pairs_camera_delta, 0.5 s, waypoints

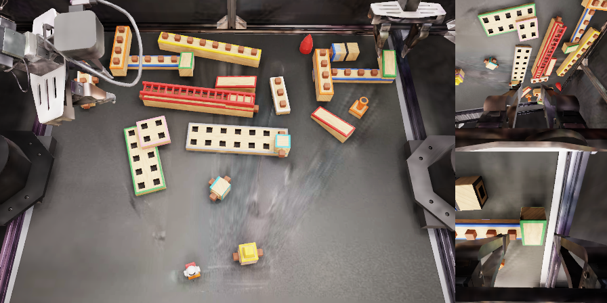R 382 -231 840, 0 64 77, 100 1 -1, 53. L -187 -100 557, 46 12 88, -15 -97 21, 26. Camera 729, 0 -41 -91

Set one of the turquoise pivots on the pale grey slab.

R: position x=-87 y=+15 z=-106 rotation rx=+7.8 ry=-12.4 rz=-19.9 grip=+1 | L: position x=+120 y=-49 z=+78 rotation rx=+15.7 ry=+15.8 rz=+1.9 grip=-1
